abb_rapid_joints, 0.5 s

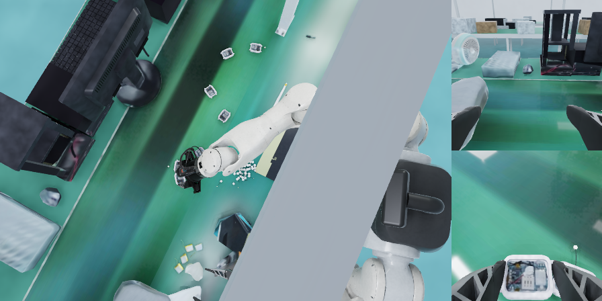R joints -37 -71 26 -69 75 42 -29, 602 -13 41, 59 26 -77, 37 -93 -3, 44. L joints 93 -79 -122 -127 1 49 -49, 459 299 255, 92 -28 -26, -29 -96 0, 82. Camera 427 61 1336, 2 -15 -99, -99 -13 0
T_ROB_R: MoveAbsJ [-36.7,-71.5,25.9,-68.7,75.2,42.3,-28.7], vmax, fine, tool0;
T_ROB_R: g_MoveTo 43.5;
T_ROB_L: MoveAbsJ [93.5,-79.4,-122.0,-127.1,0.6,48.8,-48.8], vmax, fine, tool0;
T_ROB_L: g_MoveTo 82.4;

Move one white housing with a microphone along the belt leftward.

T_ROB_R: MoveAbsJ [-32.5,-76.0,18.2,-63.7,72.8,40.9,-22.0], vmax, fine, tool0;
T_ROB_R: g_MoveTo 0.0;
